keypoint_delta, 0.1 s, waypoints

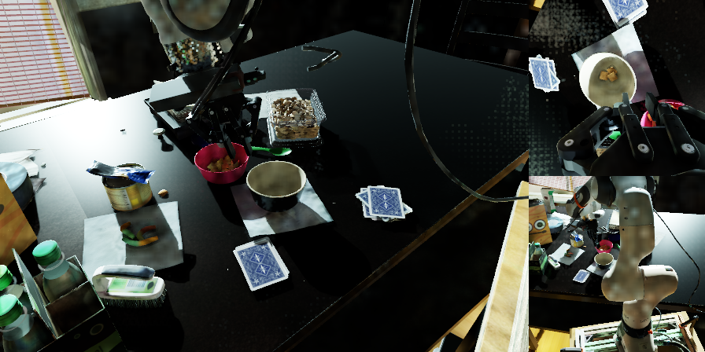R -57 352 544, 27 96 -2, -96 27 11, 28. Camera 480, -2 61 80, 100 3 0

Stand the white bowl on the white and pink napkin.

R496503501496501499504499498
